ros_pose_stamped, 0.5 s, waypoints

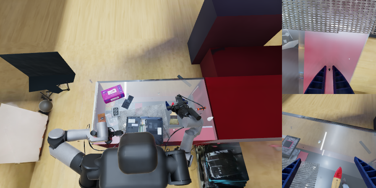R 437 -313 173, 77 23 -59, 28 -96 -1, 102. L 205 211 14, 0 0 -100, -98 -18 0, 11. Camera 44 -45 1287, 38 -2 -92, -6 -100 -1
right_pose: {position: {x: 0.4368, y: -0.3125, z: 0.1734}, orientation: {x: -0.884, y: -0.123, z: -0.446, w: 0.068}}
right_gripper: {position: 0.1022}
left_pose: {position: {x: 0.2053, y: 0.2110, z: 0.0143}, orientation: {x: -0.767, y: 0.642, z: 0.000, w: 0.001}}
left_gripper: {position: 0.0114}

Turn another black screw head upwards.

left_pose: {position: {x: 0.2056, y: 0.2121, z: 0.0143}, orientation: {x: -0.767, y: 0.642, z: 0.000, w: 0.002}}
left_gripper: {position: 0.0000}
